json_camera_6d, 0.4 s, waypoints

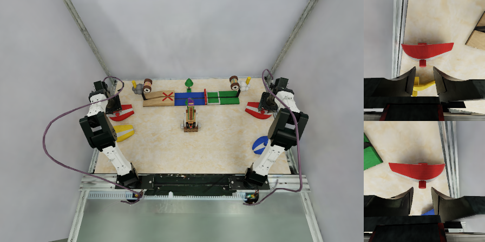R 505 -68 1034, 17 10 98, 94 29 -20, 50. L -412 -60 1060, -7 9 99, 96 -27 10, 50. Camera 972, -4 -49 -87
{"right": {"position": [0.505, -0.068, 1.034], "rotation": [0.301, -0.952, 0.049, 0.938, 0.286, -0.196], "gripper": 0.050}, "left": {"position": [-0.412, -0.060, 1.060], "rotation": [-0.281, -0.957, 0.070, 0.957, -0.274, 0.095], "gripper": 0.050}}

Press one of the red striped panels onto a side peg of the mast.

{"right": {"position": [0.505, -0.064, 1.046], "rotation": [0.297, -0.954, 0.038, 0.939, 0.284, -0.195], "gripper": 0.049}, "left": {"position": [-0.416, -0.049, 1.078], "rotation": [-0.299, -0.952, 0.064, 0.950, -0.291, 0.114], "gripper": 0.049}}
